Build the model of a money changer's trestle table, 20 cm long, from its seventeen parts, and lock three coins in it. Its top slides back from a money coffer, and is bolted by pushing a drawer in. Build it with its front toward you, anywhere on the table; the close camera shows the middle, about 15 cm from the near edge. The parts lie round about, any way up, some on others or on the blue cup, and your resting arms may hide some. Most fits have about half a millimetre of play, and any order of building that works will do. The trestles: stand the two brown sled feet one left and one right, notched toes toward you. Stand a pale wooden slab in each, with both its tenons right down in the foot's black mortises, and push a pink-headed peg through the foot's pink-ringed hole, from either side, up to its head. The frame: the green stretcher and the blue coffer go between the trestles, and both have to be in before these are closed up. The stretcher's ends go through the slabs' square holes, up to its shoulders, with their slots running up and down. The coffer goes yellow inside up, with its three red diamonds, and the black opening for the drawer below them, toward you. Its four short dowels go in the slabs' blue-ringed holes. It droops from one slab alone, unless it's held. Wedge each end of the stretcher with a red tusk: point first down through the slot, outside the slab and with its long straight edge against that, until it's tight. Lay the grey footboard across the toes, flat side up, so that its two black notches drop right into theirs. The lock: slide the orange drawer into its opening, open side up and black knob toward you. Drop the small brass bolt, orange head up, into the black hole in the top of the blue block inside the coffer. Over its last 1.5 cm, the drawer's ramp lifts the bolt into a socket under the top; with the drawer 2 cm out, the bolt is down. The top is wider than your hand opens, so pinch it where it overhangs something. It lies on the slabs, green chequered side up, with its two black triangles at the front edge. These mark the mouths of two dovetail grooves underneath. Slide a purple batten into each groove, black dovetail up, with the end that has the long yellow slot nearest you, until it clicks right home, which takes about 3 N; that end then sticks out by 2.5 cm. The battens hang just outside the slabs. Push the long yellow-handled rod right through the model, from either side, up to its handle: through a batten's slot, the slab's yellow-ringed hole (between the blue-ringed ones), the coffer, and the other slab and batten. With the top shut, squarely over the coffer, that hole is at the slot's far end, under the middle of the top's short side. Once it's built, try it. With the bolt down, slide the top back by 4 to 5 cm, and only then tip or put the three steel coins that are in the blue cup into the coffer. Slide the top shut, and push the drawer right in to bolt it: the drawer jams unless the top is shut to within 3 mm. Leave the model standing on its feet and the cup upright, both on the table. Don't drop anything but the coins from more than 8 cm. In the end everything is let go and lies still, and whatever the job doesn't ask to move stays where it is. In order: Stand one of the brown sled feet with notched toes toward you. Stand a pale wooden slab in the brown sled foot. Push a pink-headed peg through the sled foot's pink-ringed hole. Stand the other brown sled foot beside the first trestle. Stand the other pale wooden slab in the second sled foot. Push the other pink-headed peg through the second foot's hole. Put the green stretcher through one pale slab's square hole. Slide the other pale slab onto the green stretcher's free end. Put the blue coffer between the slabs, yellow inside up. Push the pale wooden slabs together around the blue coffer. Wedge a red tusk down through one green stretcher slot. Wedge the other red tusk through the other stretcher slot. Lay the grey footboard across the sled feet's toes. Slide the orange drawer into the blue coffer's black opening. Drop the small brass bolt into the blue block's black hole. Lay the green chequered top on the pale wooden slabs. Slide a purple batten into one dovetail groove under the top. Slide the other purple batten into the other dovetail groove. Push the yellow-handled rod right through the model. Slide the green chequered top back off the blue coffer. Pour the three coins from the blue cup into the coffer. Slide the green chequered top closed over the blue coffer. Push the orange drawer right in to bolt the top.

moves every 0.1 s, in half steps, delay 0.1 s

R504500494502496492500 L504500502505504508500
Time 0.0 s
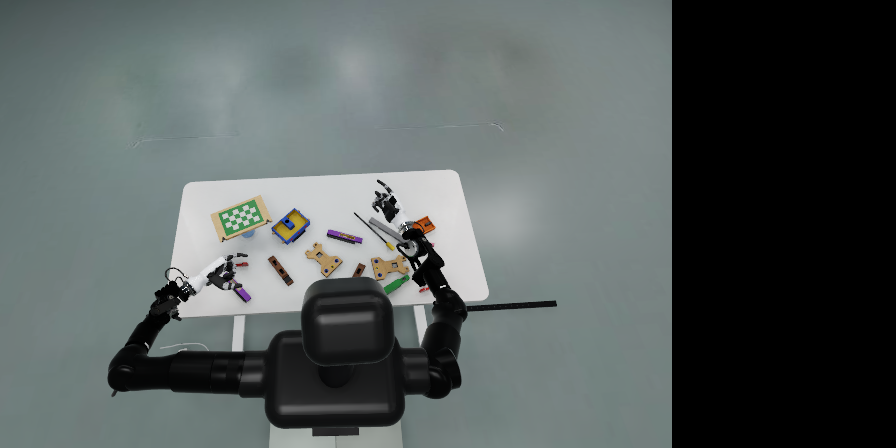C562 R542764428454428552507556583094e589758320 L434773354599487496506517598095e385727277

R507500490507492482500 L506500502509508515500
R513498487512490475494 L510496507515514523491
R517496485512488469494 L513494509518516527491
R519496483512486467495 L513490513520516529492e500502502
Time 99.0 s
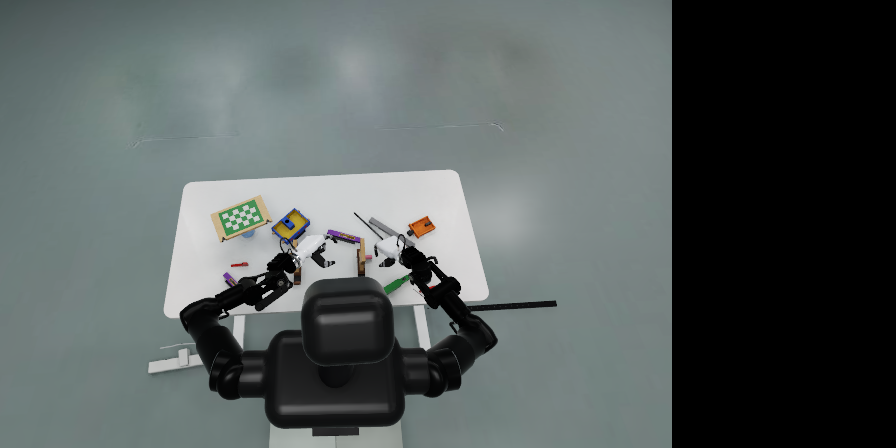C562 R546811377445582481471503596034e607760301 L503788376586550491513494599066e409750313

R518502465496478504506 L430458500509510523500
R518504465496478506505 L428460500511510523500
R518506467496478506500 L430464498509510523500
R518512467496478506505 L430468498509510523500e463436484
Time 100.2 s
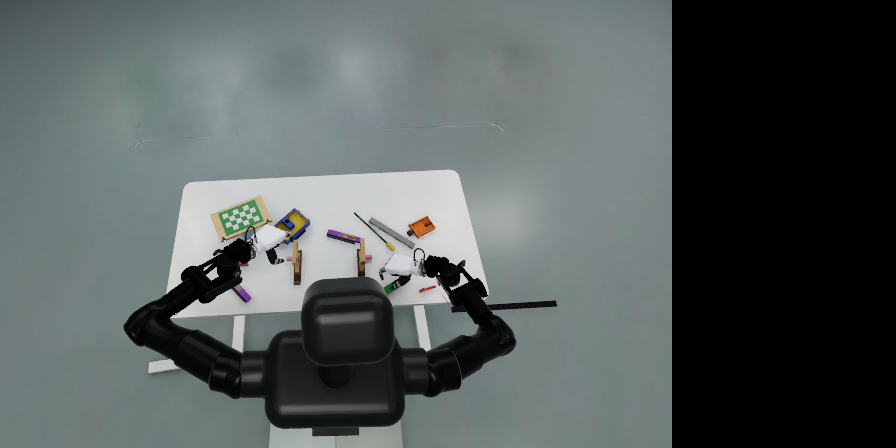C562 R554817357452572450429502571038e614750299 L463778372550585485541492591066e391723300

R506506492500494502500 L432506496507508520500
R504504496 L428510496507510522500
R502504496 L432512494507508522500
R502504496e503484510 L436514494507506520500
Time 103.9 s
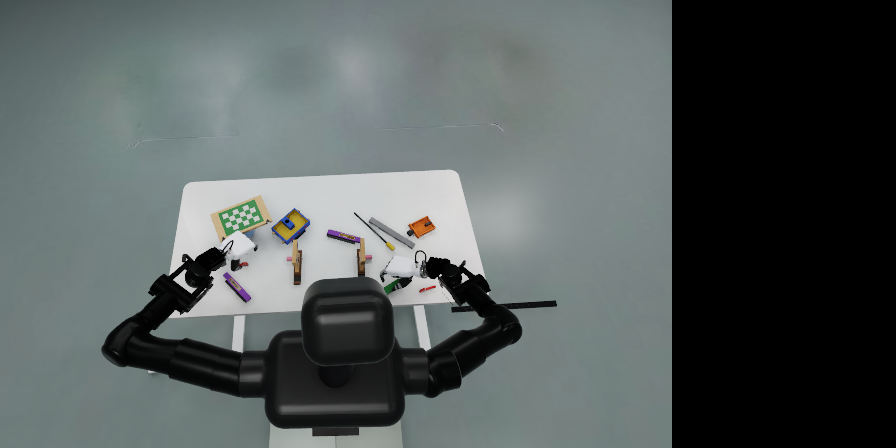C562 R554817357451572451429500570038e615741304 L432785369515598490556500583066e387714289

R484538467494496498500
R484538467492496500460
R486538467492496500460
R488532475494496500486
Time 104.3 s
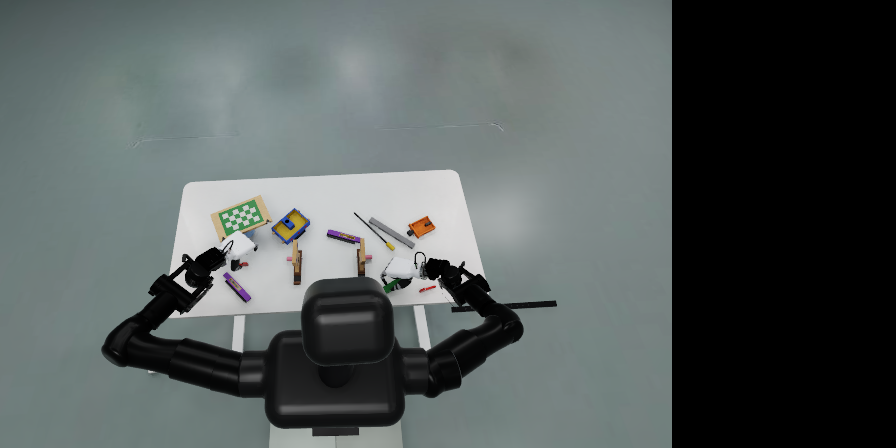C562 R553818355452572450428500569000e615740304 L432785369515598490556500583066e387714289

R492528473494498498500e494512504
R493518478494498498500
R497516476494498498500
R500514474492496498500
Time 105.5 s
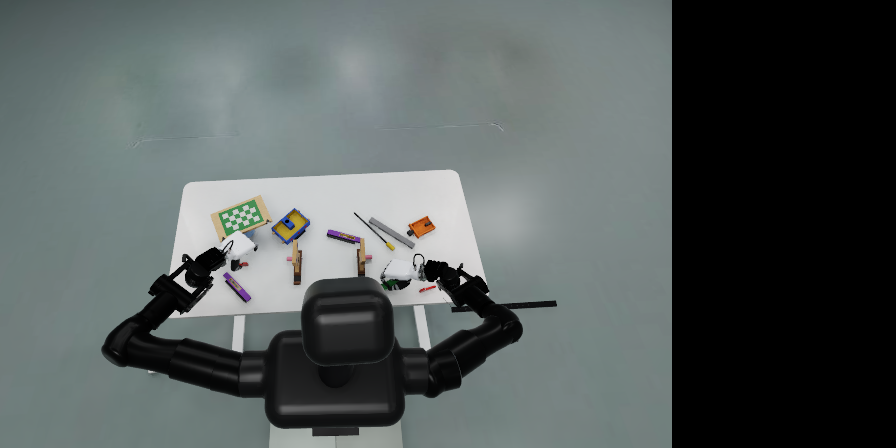C562 R553819355452572450429500570000e615740304 L432785369515598490556500583067e387714289

R499512482496496500500
R497512482
R497512482
R497512482494498498500
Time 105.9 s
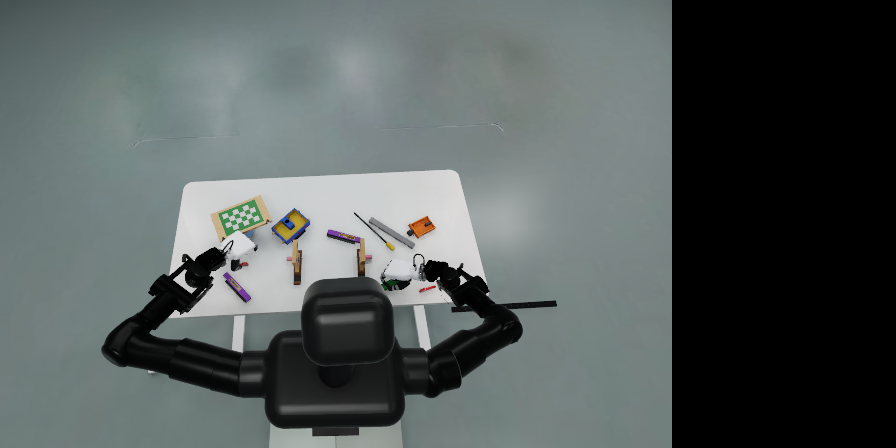C562 R553819355452572450428500569000e615741304 L432785369515598490556500583067e387714289

R497512482494498498500
R499508486
R501504488
R502496492
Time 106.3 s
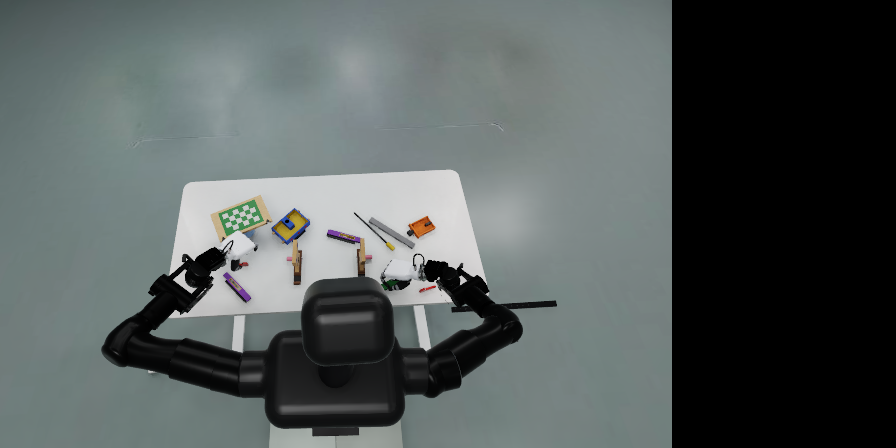C562 R553818354452572449428501569000e615740304 L432785369515598490556500583067e387714289

R504488498
R502482502500500500514
R498478506502500502507
R493482510500504502529
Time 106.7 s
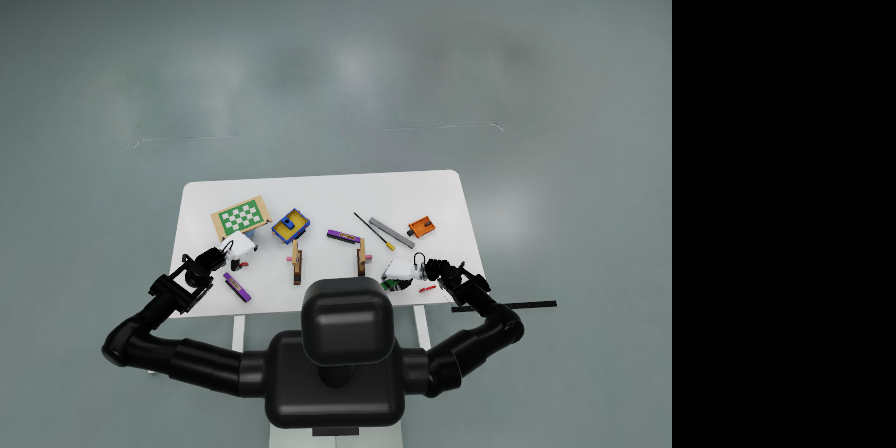C562 R554817354453572448428503569004e616739304 L432785369515598490556500583067e387714289

R491488515500506502528e499486510
R491492511502504502516e497488510
R495494512502504500529
R493496512500506500528
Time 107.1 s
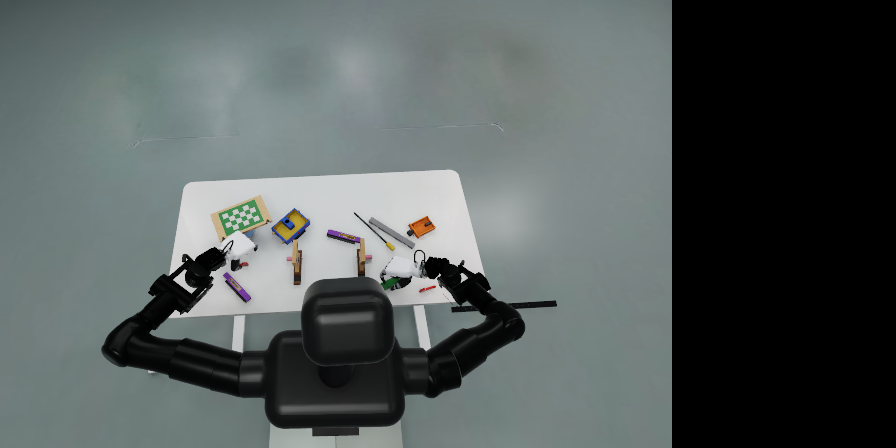C562 R554815356451571450431503572038e616737305 L432785369515598490556500583067e387714289

R491496511500506500514
R489494511502506502507
R487494511502504502506
R490496505500502502505
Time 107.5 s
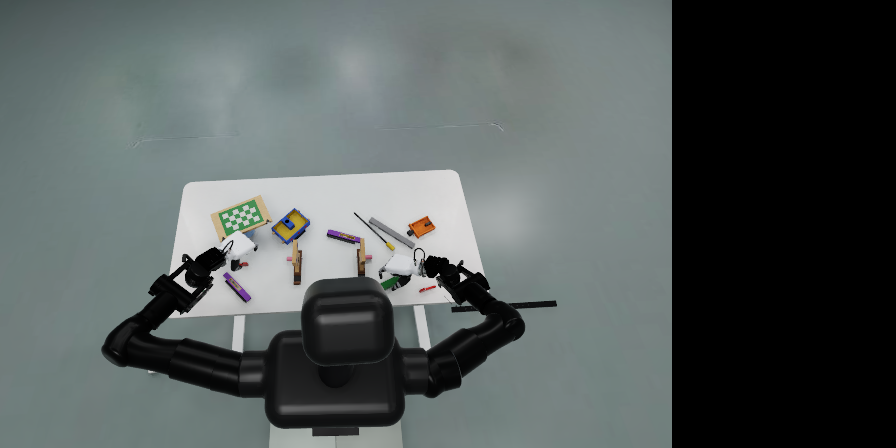C562 R553815359449572453435503576051e616737305 L432785369515598490556500583067e387714289

R492496502
R494496502
R494496502
R494496502
R496496502
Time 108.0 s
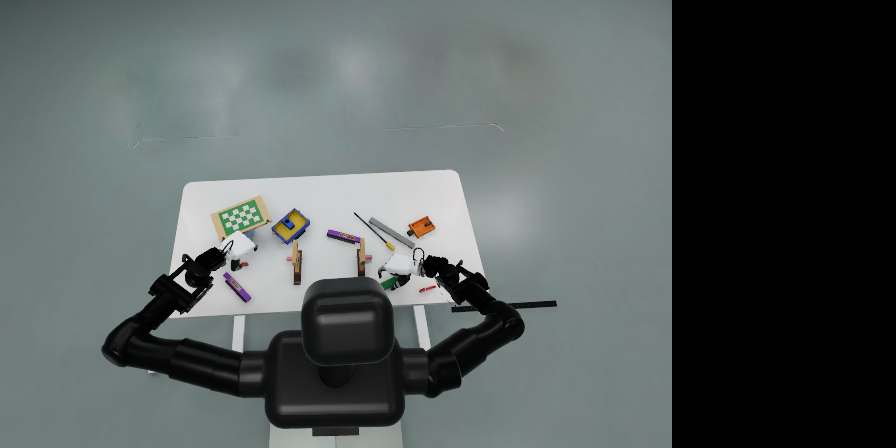C562 R552815359448571453435503576052e615738306 L432785369515598490556500583067e387714289

hold
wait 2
R494502500
R492506498
R490510495500500500496
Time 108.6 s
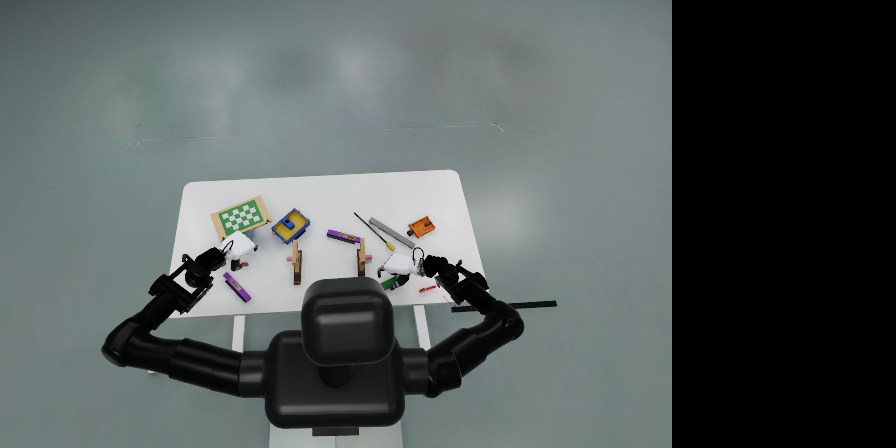C562 R552815359448571453435502576052e615738306 L432785369515598490556500583067e387714289

R491514491
R489516489500498502500
R489516489
R493512492
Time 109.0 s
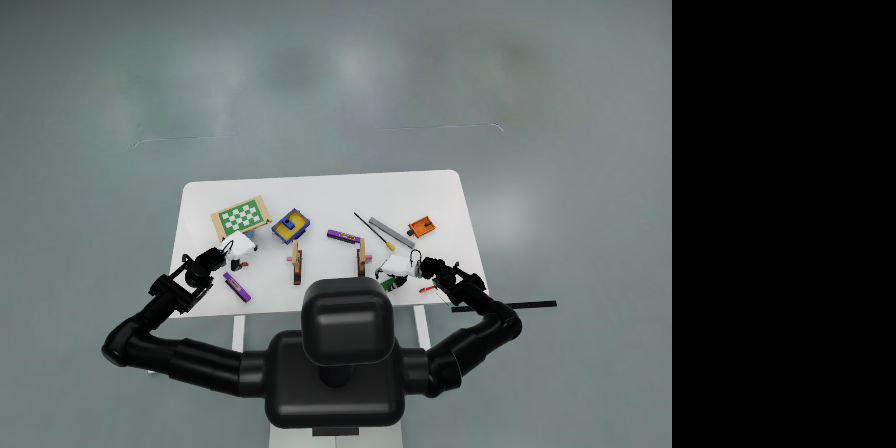C562 R550818358448571453434502575052e615739306 L432785369515598490556500583067e387714289

R493510492
R493510492
R493510492
R492510494
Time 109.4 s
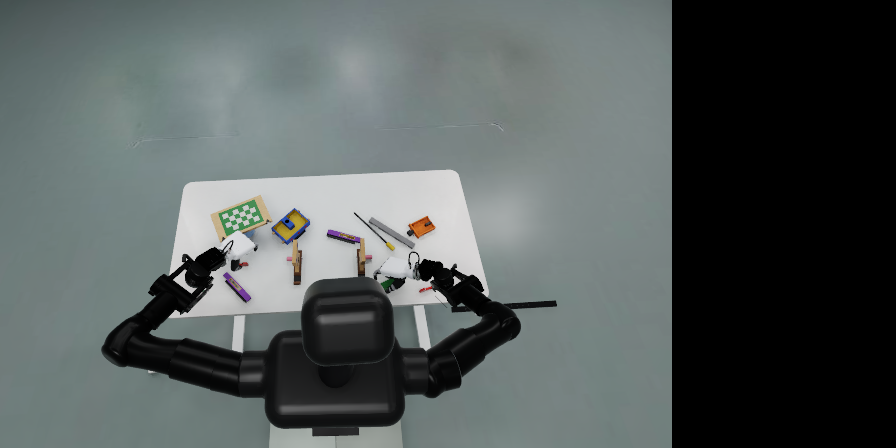C562 R548819357448571453434502576052e614740306 L432785369515598490556500583067e387714289

R492510494
R494508494
R498504496
R498502496
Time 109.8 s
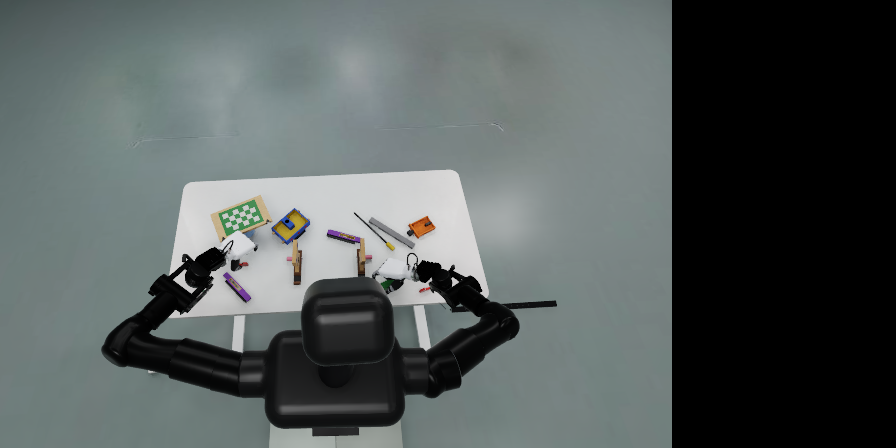C562 R548820357448571453434502576052e614741306 L432785369515598490556500583067e387714289

R498502496
hold
hold
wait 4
R500500500500500500460
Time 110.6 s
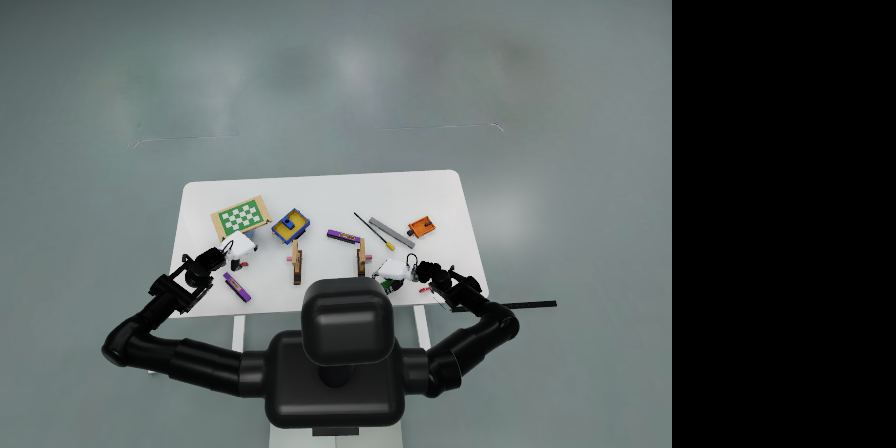C562 R547821356448571453434502575052e614741306 L432785369515598490556500583067e387714289

R500500500500500500460
R500500500500500500473
R500500500500500500481
R500500500500500500481
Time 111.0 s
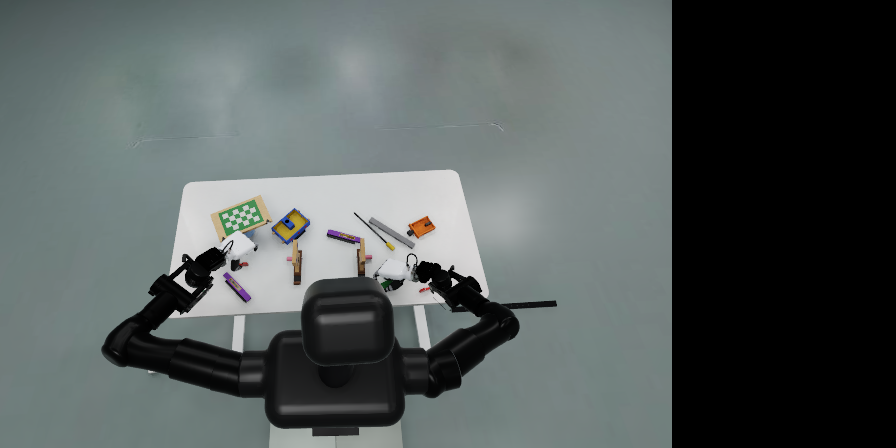C562 R547821356448571453434502575024e614741306 L432785369515598490556500583067e387715289

R500500500500500500481
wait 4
R500486498 L508506502497498492500
R498474496 L516512505495494484500
R483462481504504504490 L525518510493488476500
R468458466506508506490 L529522510492486471500
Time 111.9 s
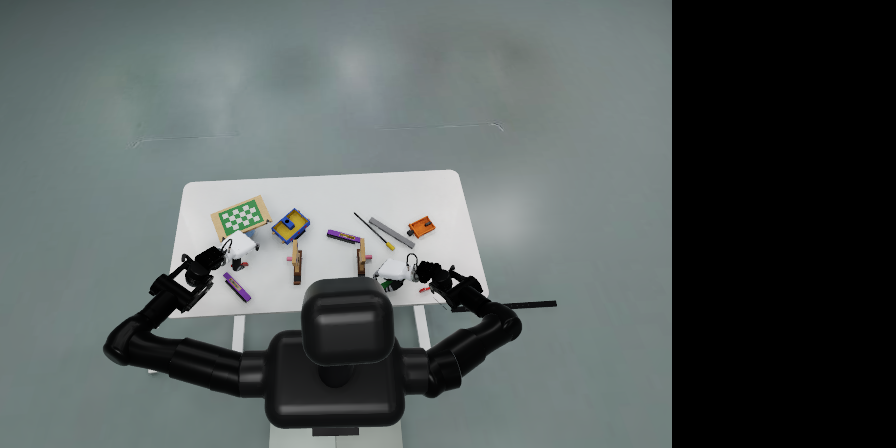C562 R546816354447571454435501576024e616739305 L435787369526596488552497585067e387716290

R476472468502506506490 L522516507493490480500
R472474472 L518514505495492484500
R458470469502498500490 L522514507495490480500
R444464462 L522518507493490478500
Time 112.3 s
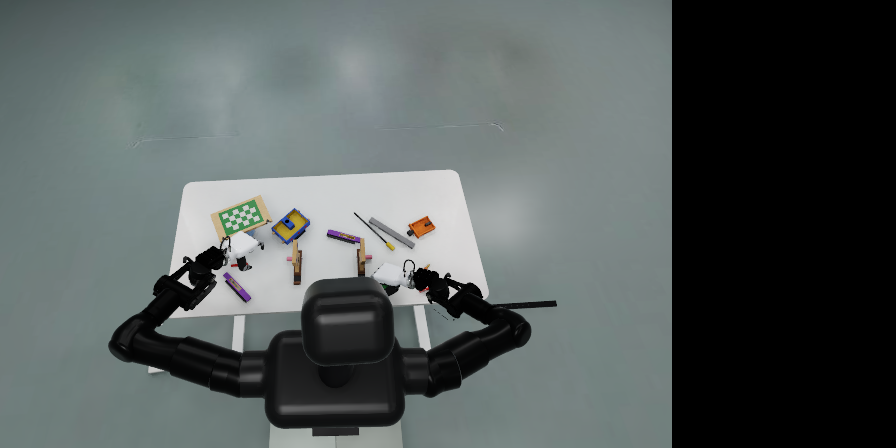C562 R538811347444570456437499577024e618737301 L440790371541590486545494589067e387719292

R467476480 L514512503495494488500
R461482488502498500490 L516510503495494488496
R444484491504498494490 L522512507495492482500
R425478483504494494490 L524518507493490478500
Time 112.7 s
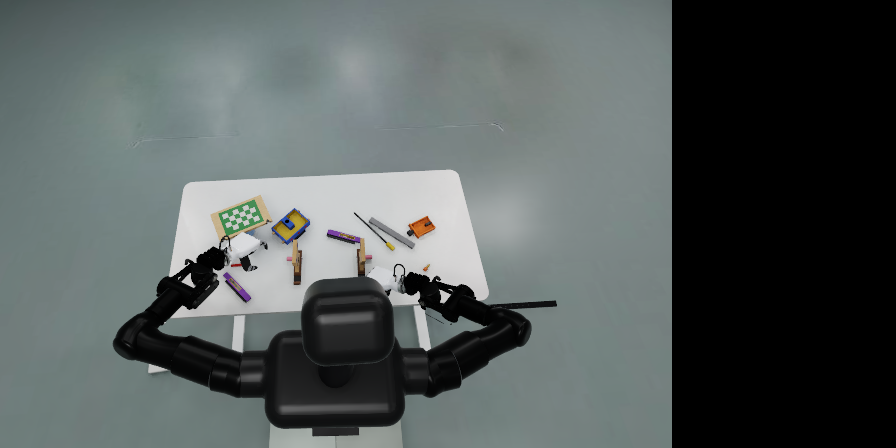C562 R530807343446572456436499577024e617737303 L443792372551584485539492592067e388723294

R451484489 L516512503495494486500
R450494501504500496490 L516512503497494486500
R439504512505506490490 L520512507495490480500
R419502509504504492490 L524518505493488478500
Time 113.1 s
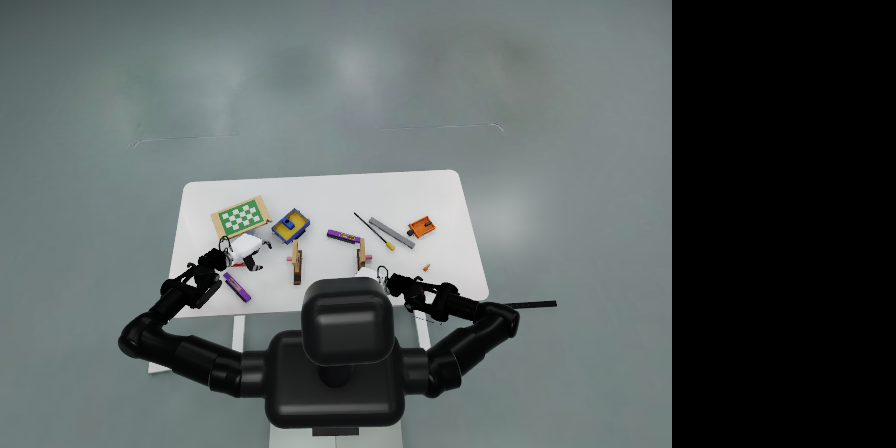C562 R519807343450576459437501578024e612741309 L447794373563577486533491594067e389726295

R448498505 L516512505497494488500
R459502519504504498490 L514512503495494488500
R457510543504514494490 L520512507493490482500
R443510549502516494490 L524516507493490478500
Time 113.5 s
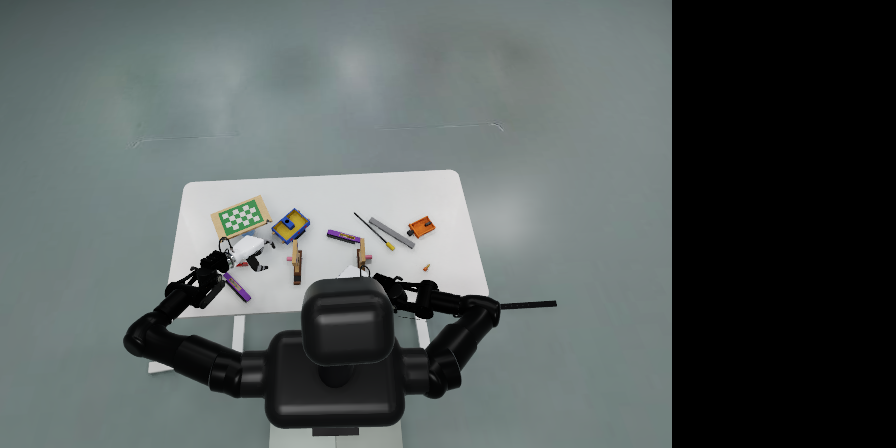C562 R509808348451579464442501581024e603747316 L451796374572569487526492596067e390730296

R462504528502508498490 L516512503497494486500
R474502536500510502490 L514512503497494486500
R478506559500518504490 L520512507495490482500
R471506572500522504490 L524518505491488477500
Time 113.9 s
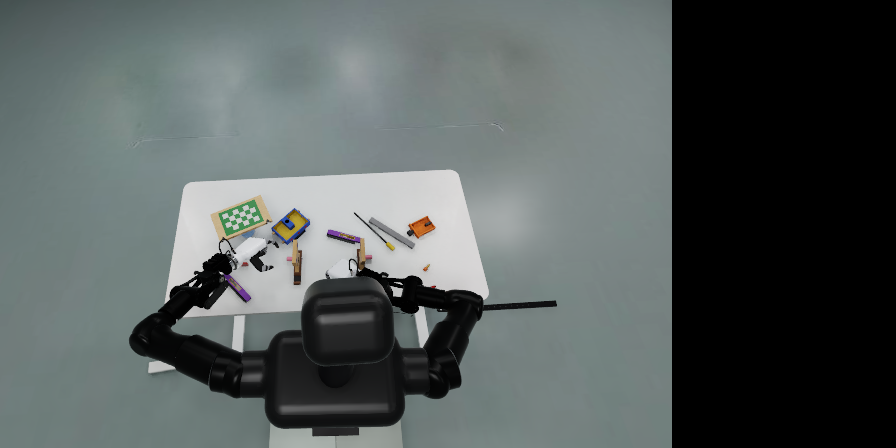C562 R503810357448579469450501587024e595751320 L454798376580559489519492598067e391734297

R481504543500514504490 L516512503495494486500
R487500545498514506490 L516512503497494486500
R492502560496518508490 L520512507495490482500
R492500566498520508490 L520516505493490482500
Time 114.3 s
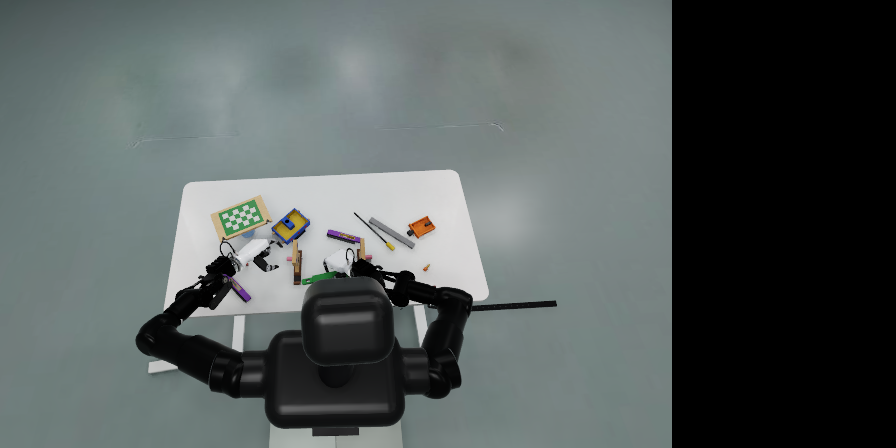C562 R500811368441577474461502592024e590754323 L458800377587549492513494599067e392739298

R493498548498514506490 L516512503495494486500
R494498538498510506490 L516512505495494486500
R496496534498510506490 L516512505495492484500
R498496530498510506490 L516510505497492486500
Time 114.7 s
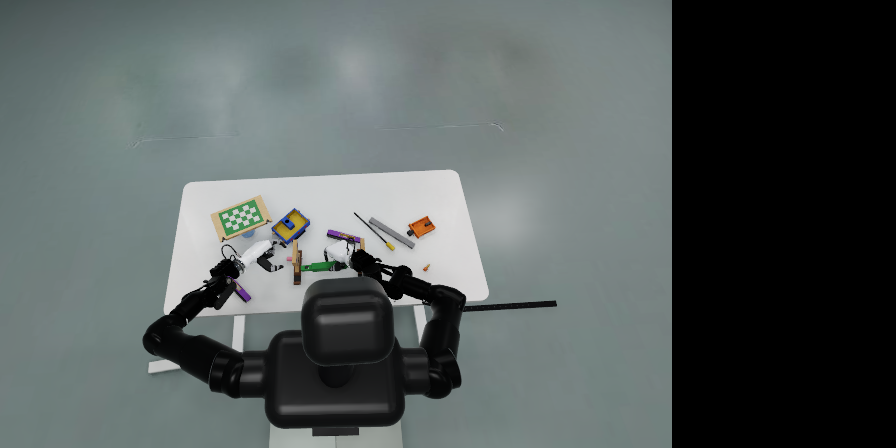C562 R499811376436574478469502595024e586755324 L461802378592539495507496600067e394743298

R498496526500508504490 L514510503497494488500
R499498520500506502490 L510506503497496490500
R497498516 L508506502498496494500
R497496510 L508506502498496492500
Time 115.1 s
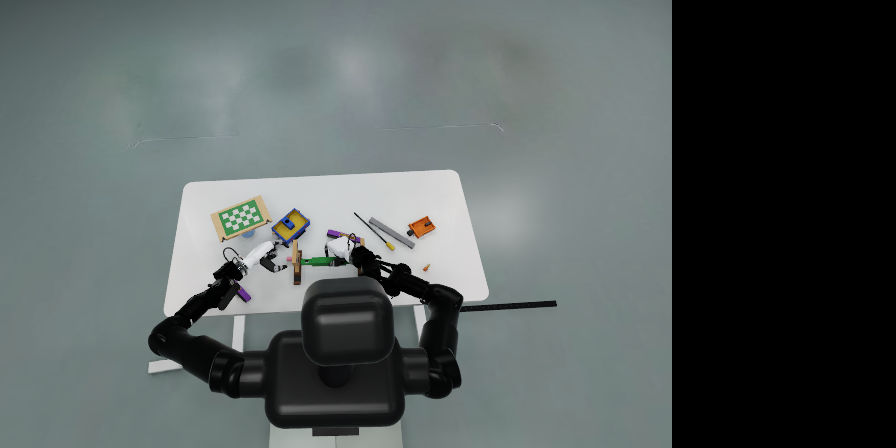C562 R499811380434573480474503596024e584755324 L463803378594533497504498600067e396747298

R498496504 L510506503497494490500
R500496502 L510508503497494490500
L510508505497494490500
L506506502498496494500
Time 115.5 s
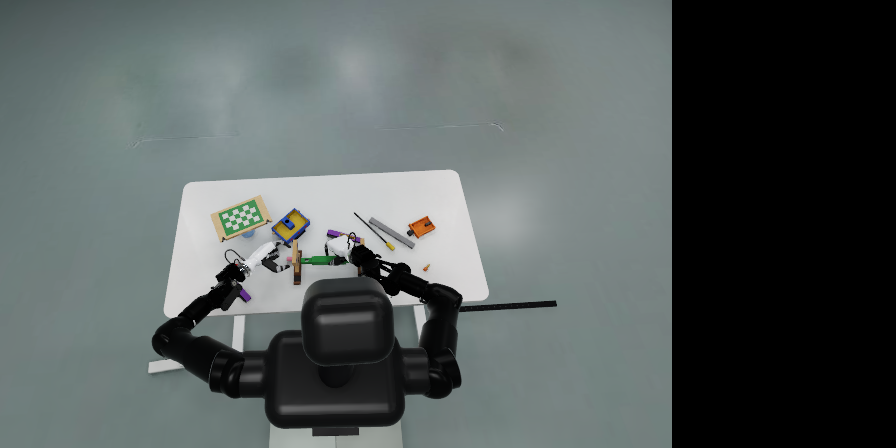C562 R499811380434572480474502596024e584755324 L465804379597526500500500600067e397749298

L504502500
Re500508496 L500500502
Re500508496
hold
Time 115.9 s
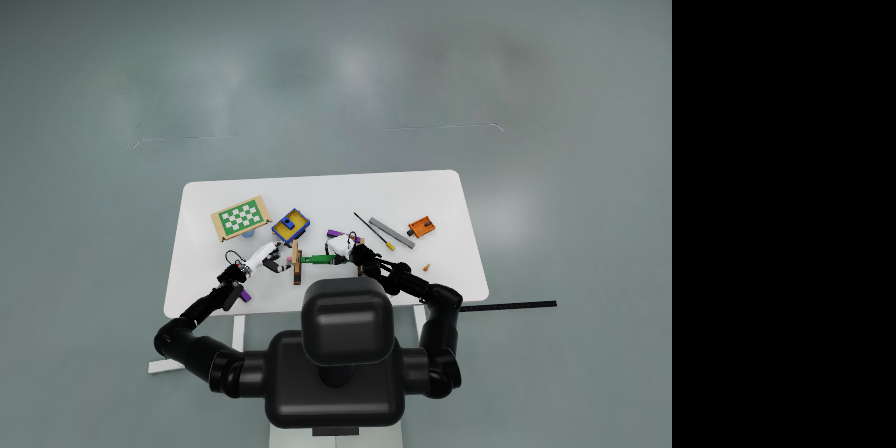C562 R500811380434573481474502597024e584756324 L465804379597525500500500600067e398750298

R496502498
hold
hold
hold
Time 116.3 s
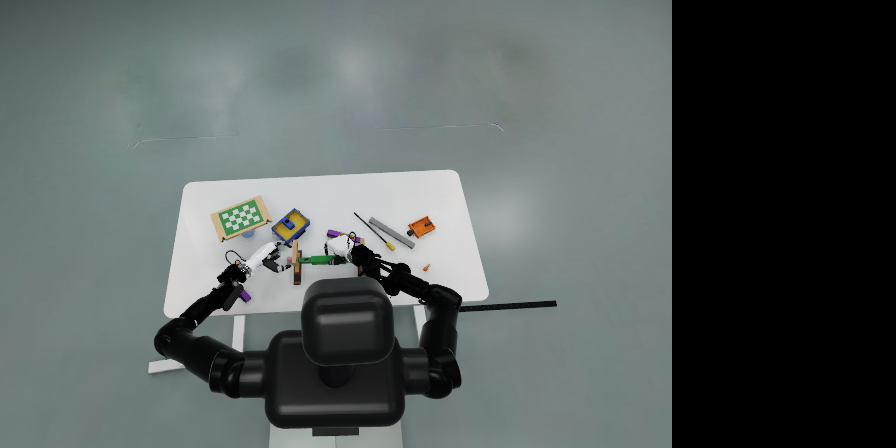C562 R499811380434572480474502596023e584756324 L465804379597525500500500600067e398750298

hold
L510504501
L518506499
L520506499
L512504497
L510502499
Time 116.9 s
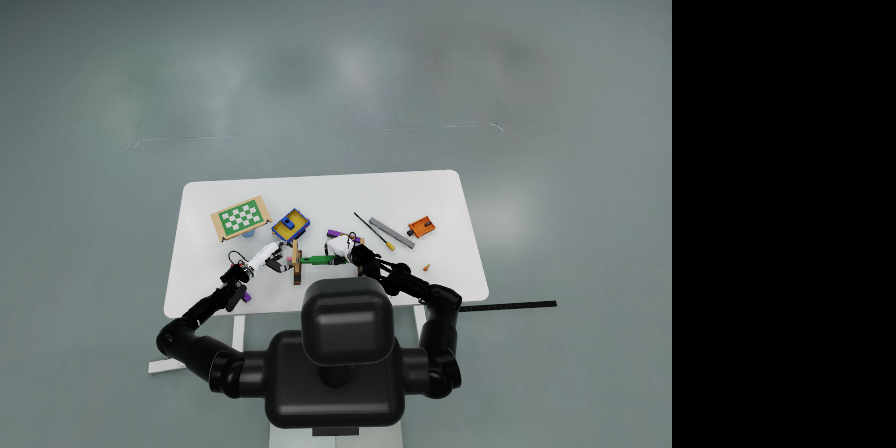C562 R499811380434572480474502596023e584756324 L468805379597525501499500600067e399751299

L512504499
L514504499
L514502499
L514502499
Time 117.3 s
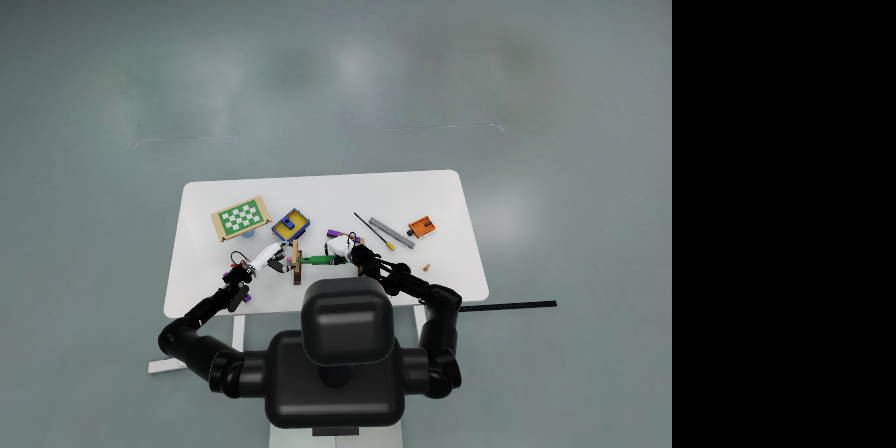C562 R499811380434572480474502596023e584756324 L470806379597525501499500600067e400752299

L512502499
L506500498498502500460
L502500500498502500460
L500500500500500500461
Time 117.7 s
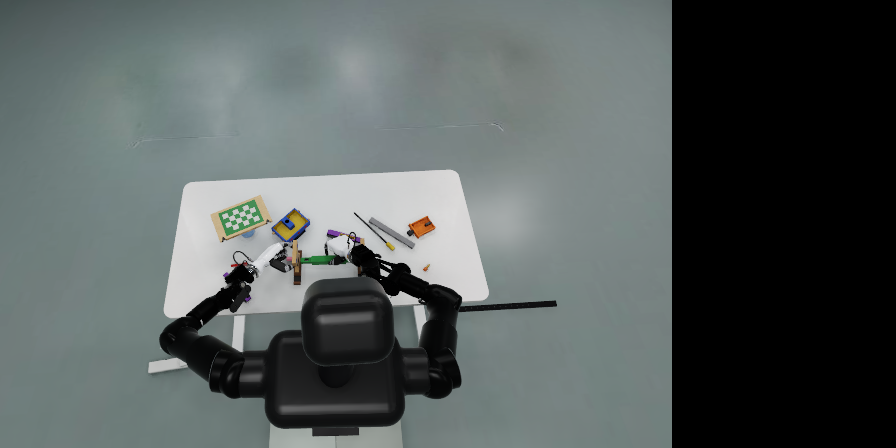C562 R499811380434572480474502596023e584756324 L471806379597525500500500600043e400752300

L500500500500500500463
L502500498500500500463
L502500498500500500463
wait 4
R496500502498504504490
R492500502496506506490
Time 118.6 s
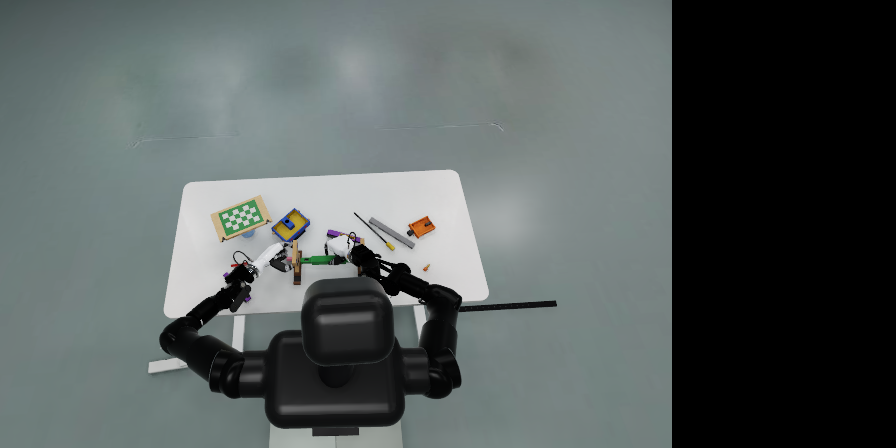C562 R499811380433572480474502597023e584756324 L471806379597525500500500600042e400752300

R494500500
hold
hold
hold
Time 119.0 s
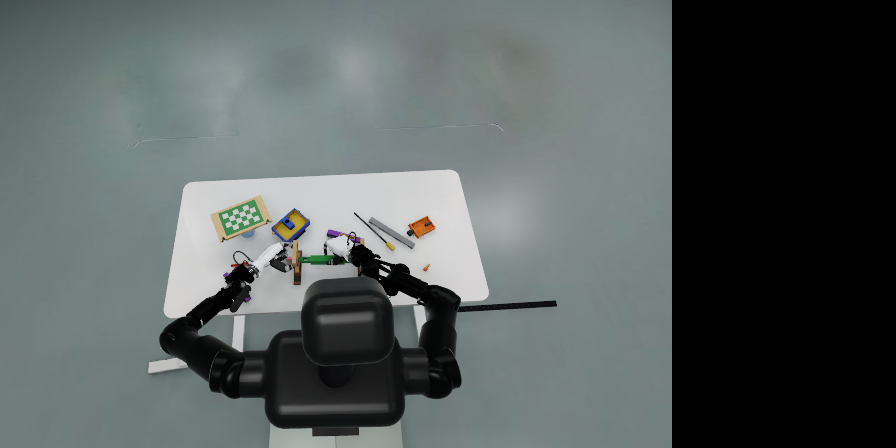C562 R498811380432570481476503597023e583757324 L471806379597525500500500600042e400752300

R500500502
R498502502
hold
R498500498
R498498498
R496498498
R496498500
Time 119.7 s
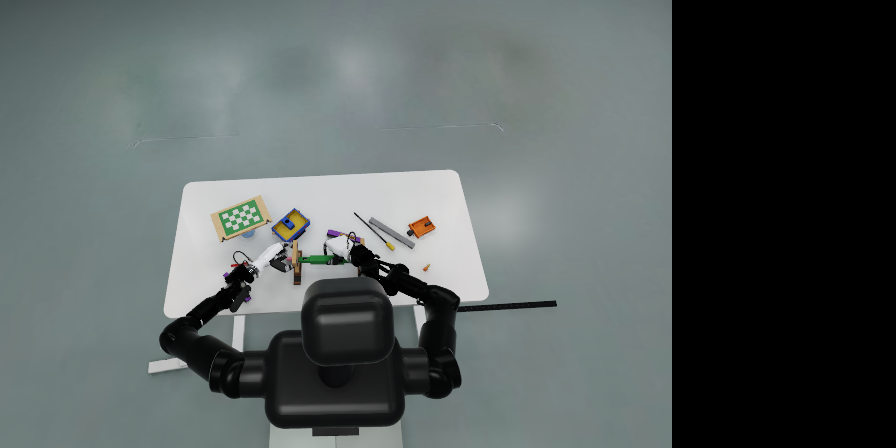C562 R498811380431570481476503597024e583757324 L471806379597525500500500600042e400752300

R496498500
hold
R498500502
hold
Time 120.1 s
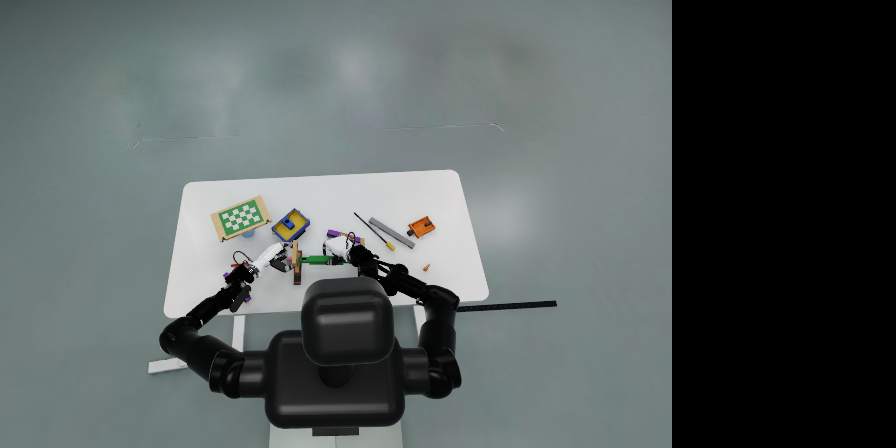C562 R497811380431570481476504597024e582757324 L471806379597525500500500600042e400752300

R498500502
R494498502
R492498502
R494498500
